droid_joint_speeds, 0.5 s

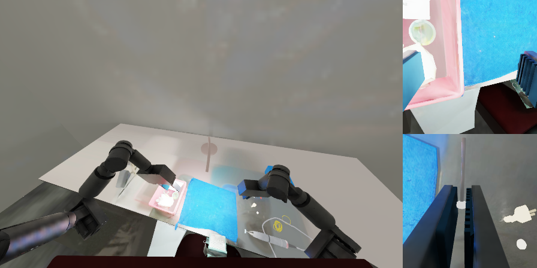R joints 128 -84 45 100 33 -108 -125, 324 -220 58, 14 15 -98, 0 -99 -15, 6. L joints -121 -81 134 -118 -48 108 -52, 324 158 155, -2 -40 -92, -27 -88 39, 66. Torso joints 194. Base. Camera 56 1 701, 78 2 -62, 1 -100 -2

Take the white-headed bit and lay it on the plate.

[0.06, 0.03, -0.20, -0.36, -0.10, 0.16, -0.14, 1.00, -0.12, 0.15, 0.01, -0.01, -0.03, 0.15, 0.11, 0.02, 0.000, 0.000, 0.000, 0.002]
